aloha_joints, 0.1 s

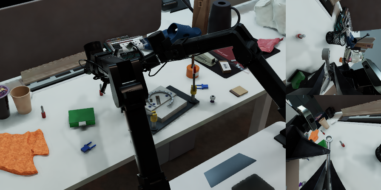R joints 28 136 110 -4 -33 14, 530 78 119, 39 82 -43, 65 -57 -50, 8. L joints -12 123 103 -23 31 -52, 545 103 128, 49 -63 -60, 24 -57 79, 22. Camera -506 682 918, 67 -44 -60, -56 -83 0
[-0.201, 2.153, 1.792, -0.406, 0.547, -0.900, 0.25, 0.484, 2.371, 1.922, -0.078, -0.570, 0.247, 0.09]

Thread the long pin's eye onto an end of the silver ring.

[-0.203, 2.161, 1.791, -0.406, 0.542, -0.900, 0.25, 0.484, 2.371, 1.922, -0.078, -0.570, 0.247, 0.00]
